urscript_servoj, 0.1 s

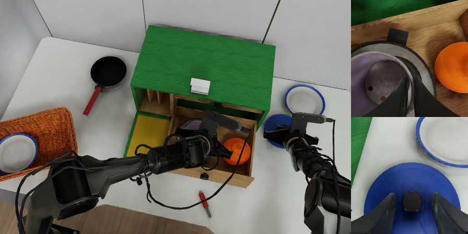R joints -4 118 -57 -25 -13 18, 479 -326 37, 70 4 -71, 5 -100 0, 43. L joints -55 119 -93 31 45 -58, 353 -76 139, 50 -17 -85, -27 -96 3, 5. Camera 12 -48 990, 42 8 -91, 20 -98 0
servoj([-0.0698, 2.0620, -0.9964, -0.4424, -0.2338, 0.3171]) # right
rq_move(146) # right
servoj([-0.9545, 2.0834, -1.6241, 0.5443, 0.7878, -1.0037]) # left
rq_move(241) # left

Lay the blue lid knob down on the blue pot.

servoj([-0.0677, 2.0618, -0.9927, -0.4240, -0.2420, 0.3010]) # right
rq_move(147) # right
servoj([-0.9435, 2.0892, -1.6006, 0.5537, 0.7484, -1.0287]) # left
rq_move(255) # left
